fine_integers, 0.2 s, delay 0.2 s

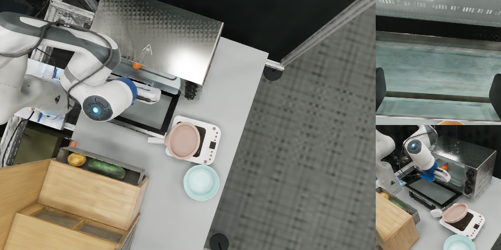R 340 138 96, 0 43 -90, -100 -1 -1, 53. Camera 565 26 941, -1 4 -100, 95 31 0
33969,13827,9645,-19875,19591,4389,5321

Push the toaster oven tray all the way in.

33713,16020,9549,-19713,19888,4471,5388
